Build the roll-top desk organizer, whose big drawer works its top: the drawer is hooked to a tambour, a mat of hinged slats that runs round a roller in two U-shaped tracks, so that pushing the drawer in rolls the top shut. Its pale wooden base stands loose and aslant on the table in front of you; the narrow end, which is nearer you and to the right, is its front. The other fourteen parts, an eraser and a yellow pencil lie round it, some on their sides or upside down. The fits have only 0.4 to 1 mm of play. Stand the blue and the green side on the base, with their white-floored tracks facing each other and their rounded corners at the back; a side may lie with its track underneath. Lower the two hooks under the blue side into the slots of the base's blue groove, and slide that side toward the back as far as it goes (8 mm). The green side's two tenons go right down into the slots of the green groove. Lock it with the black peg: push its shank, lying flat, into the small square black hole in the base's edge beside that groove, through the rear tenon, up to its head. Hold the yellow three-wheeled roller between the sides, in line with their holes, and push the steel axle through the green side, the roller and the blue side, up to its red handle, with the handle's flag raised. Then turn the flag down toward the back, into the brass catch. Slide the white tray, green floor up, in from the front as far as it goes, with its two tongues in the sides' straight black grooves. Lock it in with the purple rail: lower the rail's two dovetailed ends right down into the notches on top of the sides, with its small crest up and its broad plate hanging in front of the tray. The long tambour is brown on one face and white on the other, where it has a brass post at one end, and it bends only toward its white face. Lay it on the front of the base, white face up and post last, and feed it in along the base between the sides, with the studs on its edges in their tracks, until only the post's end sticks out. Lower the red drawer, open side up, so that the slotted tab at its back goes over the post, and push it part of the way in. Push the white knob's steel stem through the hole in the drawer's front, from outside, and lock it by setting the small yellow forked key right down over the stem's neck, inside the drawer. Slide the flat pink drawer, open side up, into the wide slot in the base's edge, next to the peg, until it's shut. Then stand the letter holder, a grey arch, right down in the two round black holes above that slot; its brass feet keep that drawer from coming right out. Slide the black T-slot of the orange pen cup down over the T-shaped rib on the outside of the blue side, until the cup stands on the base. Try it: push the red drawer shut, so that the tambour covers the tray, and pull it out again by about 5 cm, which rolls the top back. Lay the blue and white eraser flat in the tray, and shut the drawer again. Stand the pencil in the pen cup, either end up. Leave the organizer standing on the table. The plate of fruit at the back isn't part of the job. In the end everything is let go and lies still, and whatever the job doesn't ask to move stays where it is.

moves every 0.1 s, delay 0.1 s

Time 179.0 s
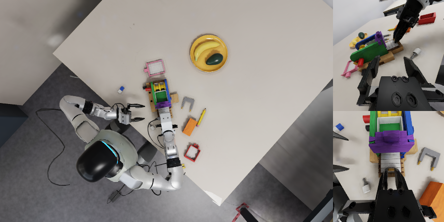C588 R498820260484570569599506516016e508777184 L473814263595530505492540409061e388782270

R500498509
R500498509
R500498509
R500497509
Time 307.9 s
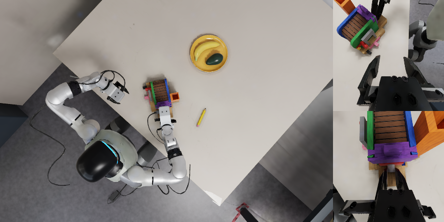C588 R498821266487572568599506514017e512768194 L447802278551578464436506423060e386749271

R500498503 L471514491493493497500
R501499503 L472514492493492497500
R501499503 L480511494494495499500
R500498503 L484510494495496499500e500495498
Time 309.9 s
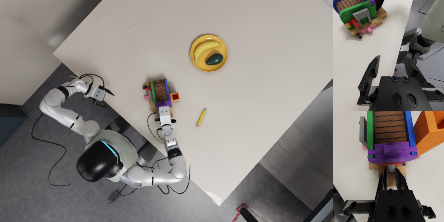C588 R498821266487573568599506514017e512768195 L432811276565567464452500412060e383748267

R500498503 L499501498
R500498503
R500498503
R501498503
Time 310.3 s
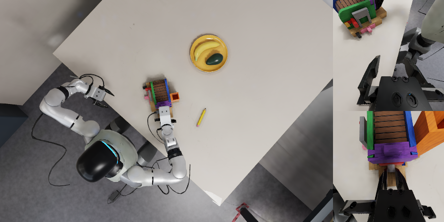C588 R498821266487573567599506514017e512768195 L431811275565567464453499412060e383748267

R501498503501500500514
R501498503501500500514
R500498503501500500511
R501498502
R501498502
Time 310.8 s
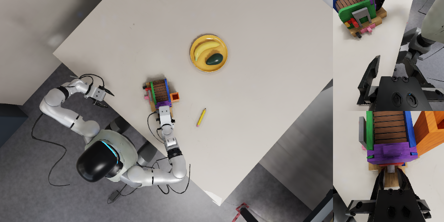C588 R498821266487573568599506513029e512768195 L431811275565567464453499412060e383748267

R501498501
hold
R501493493
R502486486499500500500
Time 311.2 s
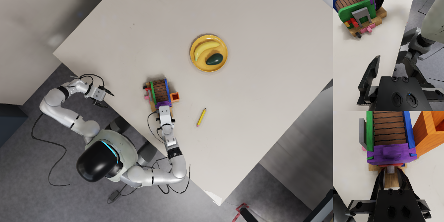C588 R498820266488572568599505513029e512767193 L431811275565567464453499412060e383748267

R503478481500501500500
R503474481500502500500
R514471477503508500500
R524469475506512500500
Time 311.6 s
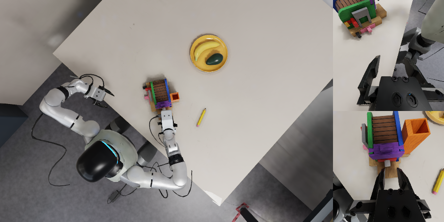C588 R502811259492572569600503508029e512761186 L431811275565567464453499412060e383748267

R531478476507514500505
R531489480507513501505
R530497483507512501500
R535500483507512500500
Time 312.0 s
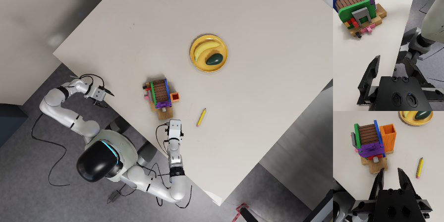C588 R514805251504565575600504491034e509756175 L431811275565567464453499412060e383748267

R539503483506513498500
R541506482506513498500
R527506486503509499500
R527511487504509499508
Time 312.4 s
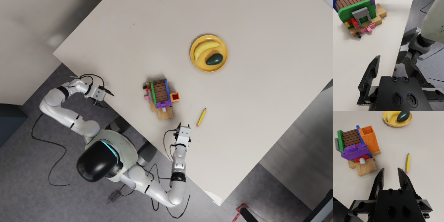C588 R526806246517559579597503477034e508757171 L431811275565567464453499412060e383748267

R529517488504510499508
R534521486504512499500
R525514490503509499500
R519515493502507499500
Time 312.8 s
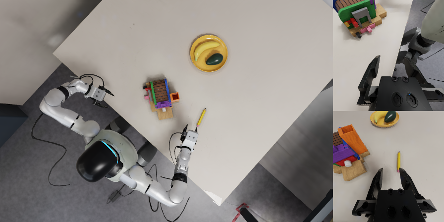C588 R535810243526554580594504466041e508760172 L431811275565567464453499412060e383748267

R514517496501506499500
R512519497501506499500
R511516496500505499500e499516501
R509515495500504499500e498514500
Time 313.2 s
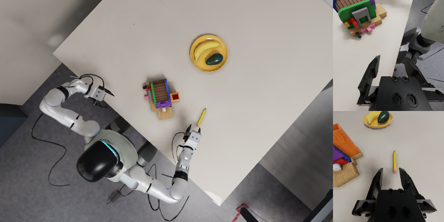C588 R538814243530552580592506462041e508764173 L431811275565567464453499412060e383748267

R509510496500503499500
R508507498
R506509498
R504511498
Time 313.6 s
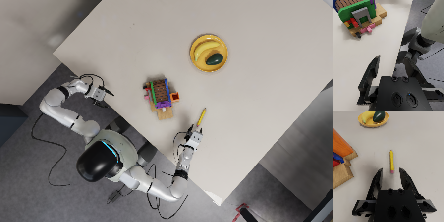C588 R541817243533551579591505458041e508768174 L431811275565567464453499412060e383748267

R503511498
R502509497
R501507496
R500505495
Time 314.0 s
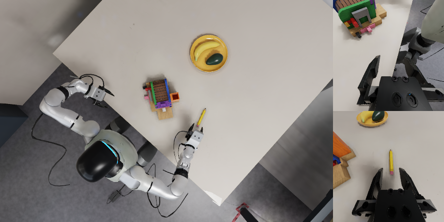C588 R542819244534551579591505458041e508770175 L431811275565567464453499412060e383748267

R499505495
R499505495
R499505495
R500504496
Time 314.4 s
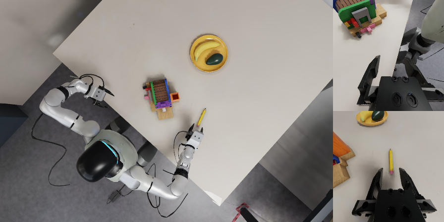C588 R542820244534551579591505458041e508770175 L431811275565567464453499412060e383748267

R500502497
R500501498
hold
hold
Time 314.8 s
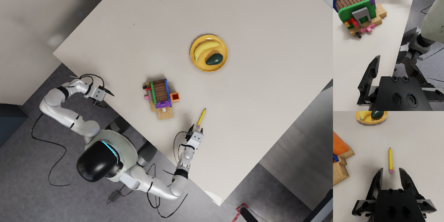C588 R542820243534552579591505458041e508771176 L431811275565567464453499412060e383748267

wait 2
R503506505
R506512510
R507517514500499500490
R508516514501499499490
R507512511501499499494
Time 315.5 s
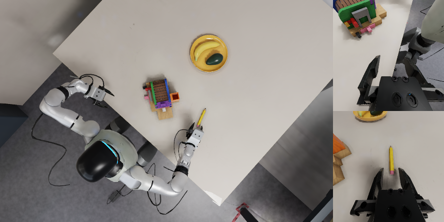C588 R543825246533552579591506459036e508774179 L431811275565567464453499412060e383748267

R506507509
R505504506
R502501506
R500500504500500500468
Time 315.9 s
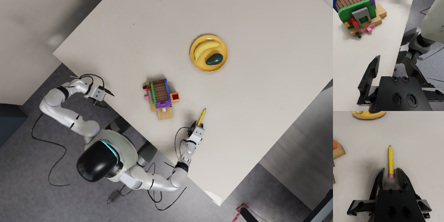C588 R545828248533551579591505459032e508777182 L431811275565567464453499412060e383748267

R499500503500500500468
R498500503500500500482
R499500502500500500488
R499500502500499500488
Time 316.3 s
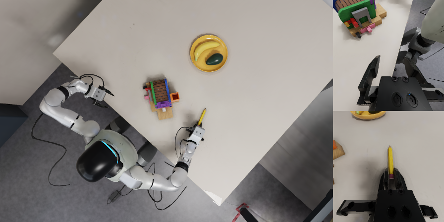C588 R545828248534551579591504458013e508778182 L431811275565567464453499412060e383748267

R498500502500499500488
R499490502
R499480502
R497473503498497498490
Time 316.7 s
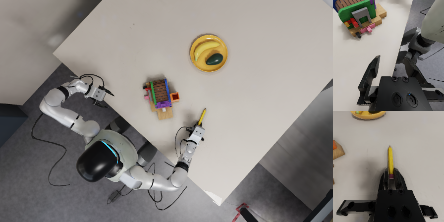C588 R545826248533552579591503459013e508775182 L431811275565567464453499412060e383748267

R496472505497494496490
R495471506494489492490
R493472505492486489490
R491472505490484487490
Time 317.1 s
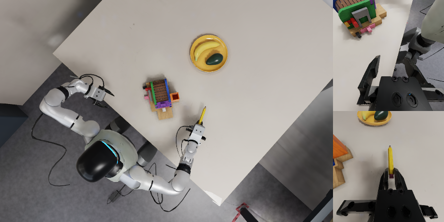C588 R545817250531554579594495467013e510769180 L431811275565567464453499412060e383748267

R490472506490484487490
R489473507490484487490
R490475507490484487490
R489476507490484487490
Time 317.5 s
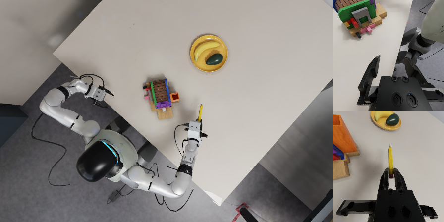C588 R541805254523559577596475490013e511760180 L431811275565567464453499412060e383748267

R490477507490484487490
R490478507490484487490
R490479508489484487490
R490479508490484486490
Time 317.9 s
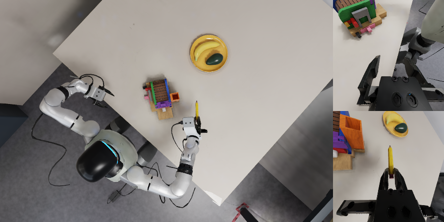C588 R537797257518565574591461513013e511754182 L431811275565567464453499412060e383748267

R490479508490485486490
R488480509490484487490
R488480510490484487490
R489481510490484487490
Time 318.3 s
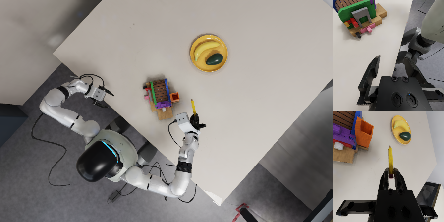C588 R533791260515571569581451532013e511750184 L431811275565567464453499412060e383748267

R489481510490484486490
R489482511490484486490e500494513
R489482511490484486490e500494514
R490479512491484486490
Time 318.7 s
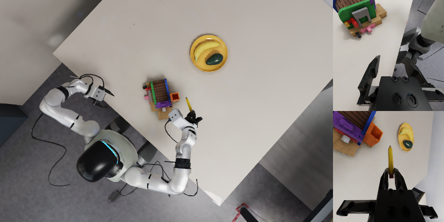C588 R527786264513578561561445557013e511746189 L431811275565567464453499412060e383748267

R492477512492485486490
R491480511491485486490
R491483510491485486490
R491483510491485486490
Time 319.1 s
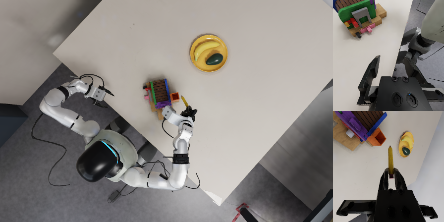C588 R523780268514582556542444571013e511743194 L431811275565567464453499412060e383748267

R491484510491484486490
R491484511490484486490
R492485510490485486490
R492486510491485486490
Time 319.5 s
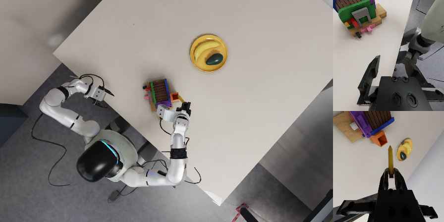C588 R518775272518586548514450585013e508739201 L431811275565567464453499412060e383748267

R493487509491485486490
R493489509491485486490
R493490509491485486490
R494492509490485486490
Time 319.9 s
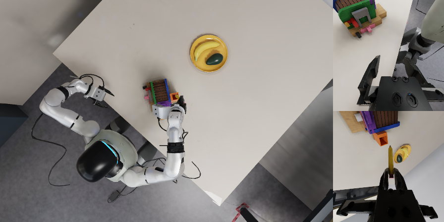C588 R515773274522588543492458590013e506736206 L431811275565567464453499412060e383748267

R494493509490485486490
R495496508490485486490
R496497507491485486490
R496500506491485486490
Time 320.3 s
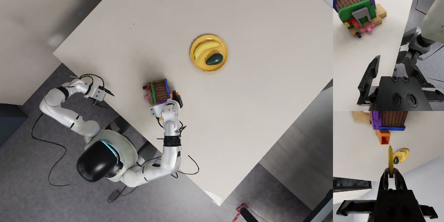C588 R511772278530588536465475590013e502735213 L431811275565567464453499412060e383748267

R496503506491485486490
R497507505491485486490
R498509505491485486490
R500504504494490491490
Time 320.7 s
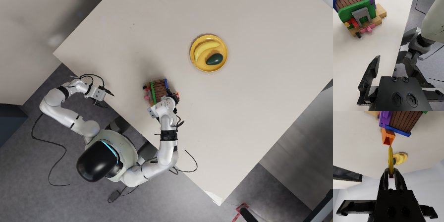C588 R509776279537587532446492584013e500735217 L431811275565567464453499412060e383748267

R501504503496493493490
R502504502498496495490
R500505503498496495490
R499506502498496496490
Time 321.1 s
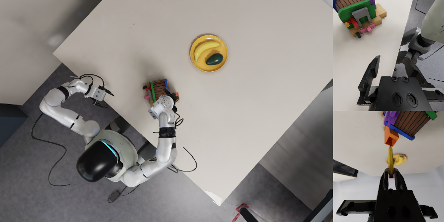C588 R509778279540586532440499580013e499736219 L431811275565567464453499412060e383748267

R500507501498497498490
R501507500
R501508501
R500505501
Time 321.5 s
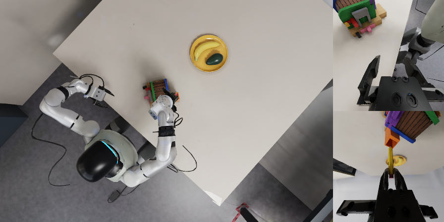C588 R508780280541586531437502578013e499736220 L431811275565567464453499412060e383748267

R501502501
hold
hold
hold
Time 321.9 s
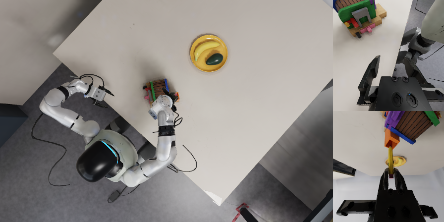C588 R508781280541586531437502578013e499737220 L431811275565567464453499412060e383748267

R502506502501501500490
R502512504502500500490
R502520504
R500524503
R500525502
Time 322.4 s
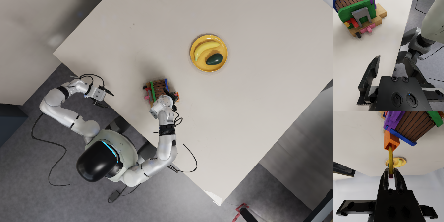C588 R509787281541586532437501578013e500739221 L431811275565567464453499412060e383748267

R500521501
R500517501
R500513501
R500511501
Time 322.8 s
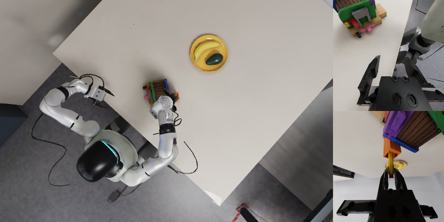C588 R509794281541585532437501578013e501743221 L431811275565567464453499412060e383748267

R500509501
R499508501
R499507501
R500507501
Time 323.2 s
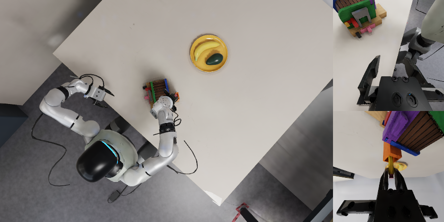C588 R509798281541585532437501578013e501744222 L431811275565567464453499412060e383748267

R500507501
R500504501
hold
hold
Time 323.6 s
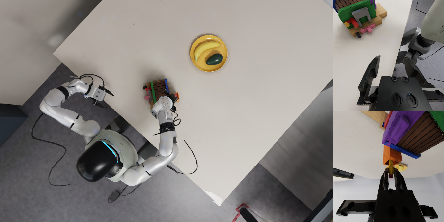C588 R509800281541585532437501578013e501746222 L431811275565567464453499412060e383748267

hold
R500500501500500500514
R500500501500500500512
R500499500500500500509
hold
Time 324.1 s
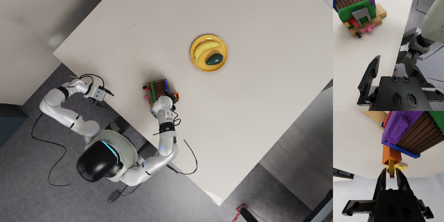C588 R509800281541585533437501578023e501746222 L431811275565567464453499412060e383748267

hold
hold
R498492497
R497484495
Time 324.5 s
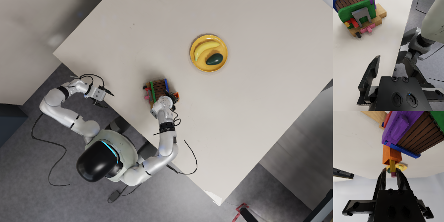C588 R509800281541585533437501578024e501744221 L431811275565567464453499412060e383748267

R495477487500500500513
R492476479500500501513
R493485475500500501519
R493494478500499501513
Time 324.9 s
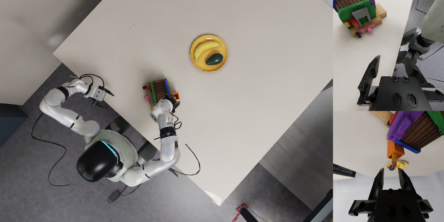C588 R509792276542585532438501578038e503741217 L431811275565567464453499412060e383748267

R495500483500499501507
R497499486
R497499489
R498499492
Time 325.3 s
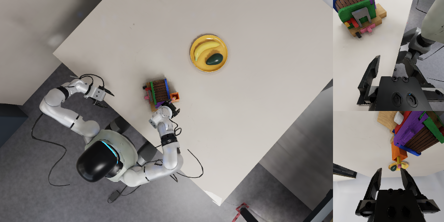C588 R508792269540586532437500578048e505739211 L431811275565567464453499412060e383748267

R498499494500500500513
R499499494500500499513
R500499493500500499507
R500499493
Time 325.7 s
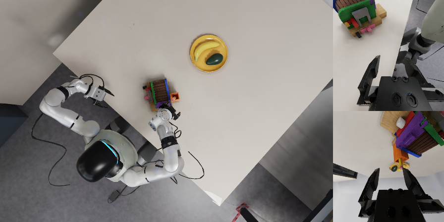C588 R507792266540586532437500578060e506739209 L431811275565567464453499412060e383748267

R500498495
R499499498
hold
hold
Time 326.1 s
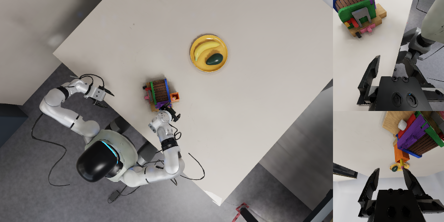C588 R507792265541586532437501578060e507738207 L431811275565567464453499412060e383748267

hold
hold
hold
hold
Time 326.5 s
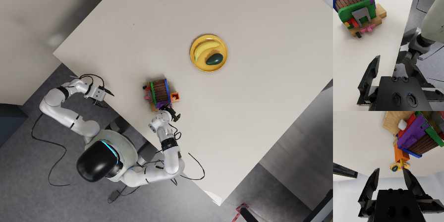C588 R507792265541585532437501578060e507738207 L431811275565567464453499412060e383748267

hold
hold
hold
hold
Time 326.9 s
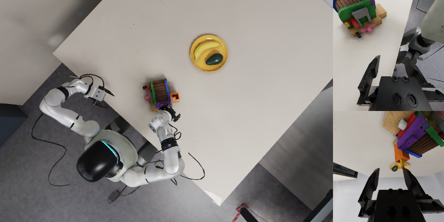C588 R507792265541585532437501578060e507738207 L431811275565567464453499412060e383748267

hold
hold
hold
hold
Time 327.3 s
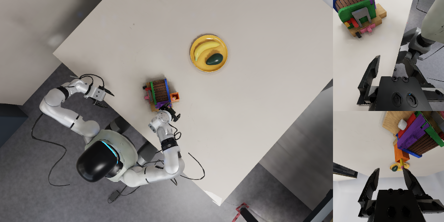C588 R507792265541585532437501578060e507738207 L431811275565567464453499412060e383748267

done
